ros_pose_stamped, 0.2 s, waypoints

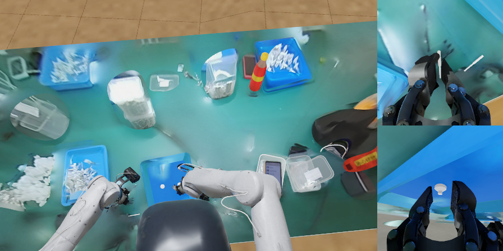R 446 7 21, 24 27 -93, -84 54 -6, 29. L 396 255 53, 12 -12 -98, -70 -71 0, 2. Camera 75 -23 1335, 46 -2 -89, -6 -100 -1
right_pose: {position: {x: 0.4462, y: 0.0065, z: 0.0205}, orientation: {x: -0.478, y: 0.859, z: 0.060, w: 0.174}}
right_gripper: {position: 0.0291}
left_pose: {position: {x: 0.3961, y: 0.2549, z: 0.0528}, orientation: {x: 0.922, y: -0.378, z: 0.081, w: 0.034}}
left_gripper: {position: 0.0019}

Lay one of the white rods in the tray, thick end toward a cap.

right_pose: {position: {x: 0.4448, y: 0.0049, z: 0.0365}, orientation: {x: -0.476, y: 0.860, z: 0.061, w: 0.174}}
right_gripper: {position: 0.0302}
left_pose: {position: {x: 0.3972, y: 0.1970, z: 0.0536}, orientation: {x: 0.940, y: -0.330, z: 0.078, w: 0.029}}
left_gripper: {position: 0.0000}
